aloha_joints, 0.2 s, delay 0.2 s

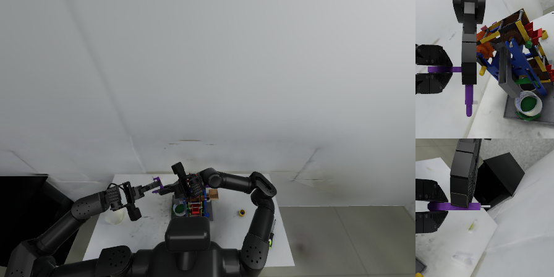R joints -83 -32 71 -118 -136 35 -39, 354 169 309, 15 78 -60, 75 -49 -44, 16. L joints -82 99 -56 -140 -15 -28 -41, 373 181 355, 63 -54 -55, 15 78 -60, 11. Camera -91 -56 1232, 67 -3 -74, -2 -100 2
[-1.438, 1.736, -0.981, -2.447, -0.258, -0.494, -0.721, 0.10, -1.442, -0.561, 1.238, -2.058, -2.370, 0.602, -0.686, 0.15]

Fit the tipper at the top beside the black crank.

[-1.438, 1.736, -0.981, -2.447, -0.258, -0.494, -0.721, 0.30, -1.442, -0.561, 1.238, -2.058, -2.370, 0.602, -0.686, 0.00]
